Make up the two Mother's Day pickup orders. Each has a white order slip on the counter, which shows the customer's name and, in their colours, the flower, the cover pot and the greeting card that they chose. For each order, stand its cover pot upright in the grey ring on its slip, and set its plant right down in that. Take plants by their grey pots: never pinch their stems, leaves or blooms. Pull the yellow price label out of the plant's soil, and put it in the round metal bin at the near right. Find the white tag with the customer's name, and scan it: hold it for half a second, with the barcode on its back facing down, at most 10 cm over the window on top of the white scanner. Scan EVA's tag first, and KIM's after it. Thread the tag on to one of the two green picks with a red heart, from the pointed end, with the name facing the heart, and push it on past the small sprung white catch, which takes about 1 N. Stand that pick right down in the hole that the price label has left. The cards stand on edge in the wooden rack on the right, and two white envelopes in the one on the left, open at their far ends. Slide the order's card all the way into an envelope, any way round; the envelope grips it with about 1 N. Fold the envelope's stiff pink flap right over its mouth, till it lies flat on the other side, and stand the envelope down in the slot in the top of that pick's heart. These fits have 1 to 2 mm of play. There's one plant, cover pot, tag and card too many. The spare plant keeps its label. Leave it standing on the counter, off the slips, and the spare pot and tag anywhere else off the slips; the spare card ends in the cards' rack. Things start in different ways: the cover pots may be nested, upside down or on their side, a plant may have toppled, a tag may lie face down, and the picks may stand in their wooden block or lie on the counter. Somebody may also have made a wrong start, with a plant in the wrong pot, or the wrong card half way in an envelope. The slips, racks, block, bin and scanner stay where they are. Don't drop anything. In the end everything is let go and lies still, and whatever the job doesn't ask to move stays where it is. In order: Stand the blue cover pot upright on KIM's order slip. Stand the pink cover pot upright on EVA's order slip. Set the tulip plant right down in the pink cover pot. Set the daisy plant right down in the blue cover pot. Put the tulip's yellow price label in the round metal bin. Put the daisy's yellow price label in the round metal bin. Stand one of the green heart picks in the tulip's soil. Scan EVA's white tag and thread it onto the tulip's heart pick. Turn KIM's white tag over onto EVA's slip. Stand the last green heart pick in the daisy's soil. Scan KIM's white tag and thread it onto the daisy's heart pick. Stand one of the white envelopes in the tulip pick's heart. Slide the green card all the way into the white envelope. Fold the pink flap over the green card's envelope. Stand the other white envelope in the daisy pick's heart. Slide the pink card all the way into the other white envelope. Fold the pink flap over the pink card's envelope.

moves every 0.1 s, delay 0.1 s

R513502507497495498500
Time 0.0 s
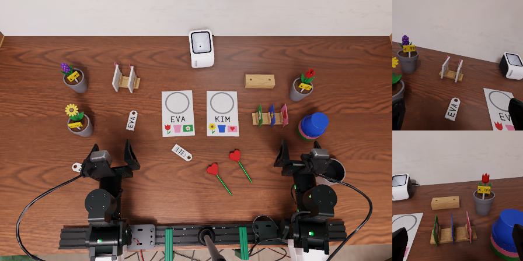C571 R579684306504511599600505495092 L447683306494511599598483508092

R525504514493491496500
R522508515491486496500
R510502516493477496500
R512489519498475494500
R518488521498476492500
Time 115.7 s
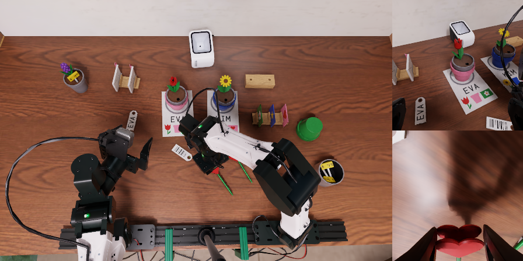C571 R520725295512598482582500557040 L465678311539534586591501459091

R497460512514489518490
R498463512514488518490
R500465513513487517490
R500463513513487517490 L509505501499507498500
R499462513514487518490 L519510501499514495500
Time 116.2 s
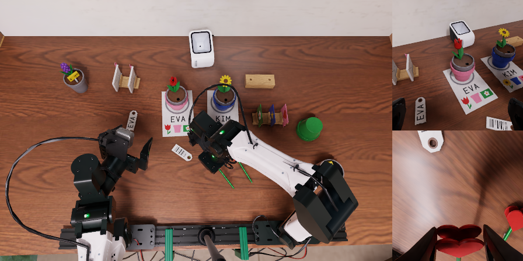C571 R519711297491600499573507567040 L465678311539533586591501458091

R498461512514486518490 L530513498499522494500
R498460511514486518490 L537514493499526493500
R498460511514486518490 L540510491501527492460
R498460511515486518490 L541509490502527491460
R497459510515486518490 L543511488501527491464
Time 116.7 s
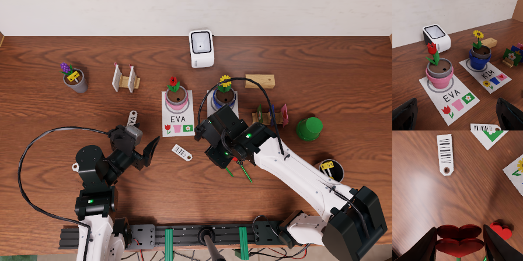C571 R518699302468594512561511578040 L474681313560528575579495439061

R497459509515486517490 L542513487499527492482
R497459508515486517490 L542508489500527492492
R497459507515485518490 L541500493502526492500
R498460506515485518490 L541503492501526492500
R497460505515485518490 L539505491500526492500
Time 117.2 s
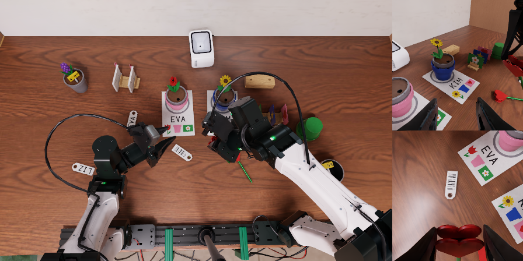C571 R517686306447582521547509588040 L490685313583518553554494416035

R496464504515485518490 L538505491500526492500
R496469503513486517490 L535504492500525493500
R498477500510489512490 L525502493498519495500
R497477499509489512490 L521501493498517496500
R497475499509490512490 L519499494501516495500
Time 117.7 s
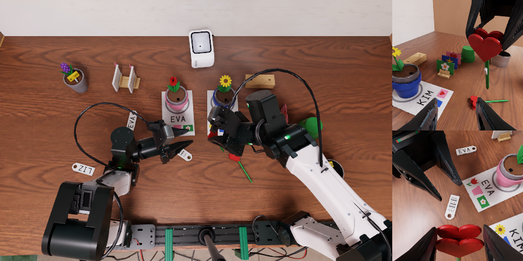C571 R515678309431569522535506594040 L502688311595510529530491405035

R498474500509491512490 L519500495501516496500
R498477498508493510490 L515503495498513497500
R500482498506495507490 L513500494499512497500
R501485498505497505490 L511500494499511497500
R503486499505498504490 L511501494499511498500
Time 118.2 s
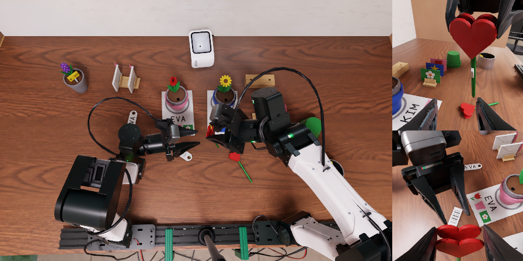C571 R513674309422559518526504597040 L508689310599504514514494401035

R503487500505499503490 L511502494499511498500
R504487501505499503490 L511501494500511498500
R504487501505499502490 L508502495498509499500
R503489501505499502490 L505501496498506500500
R501492500503499501490 L504499497499504500500
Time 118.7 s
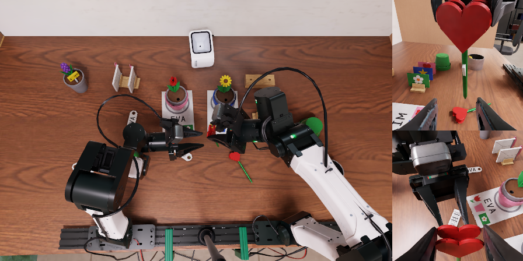C571 R514672309420557519525503597040 L511690309600501503504494400035

R500496501 L504498498500503500500
R500497501 L503499499
R500498501 L503499499
R500498501 L502499500
R500498501
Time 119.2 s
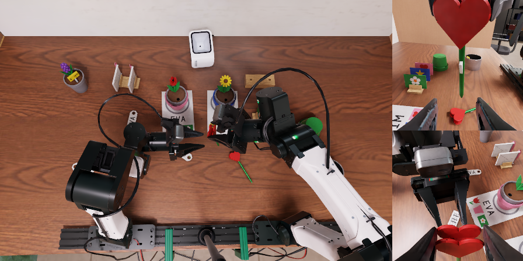C571 R514671309420557519524501597040 L512689308600501501501494400035

R500498501
R500498501
R500498501
R500498501
R500498501
R500498501
hold
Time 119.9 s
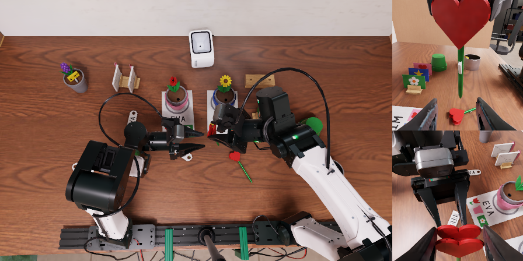C571 R514671309420556519524501597040 L512689308600501500500493400035

hold
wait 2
L510501499500500499500
L517501499
L520501500499499498500
L516499504500497498500
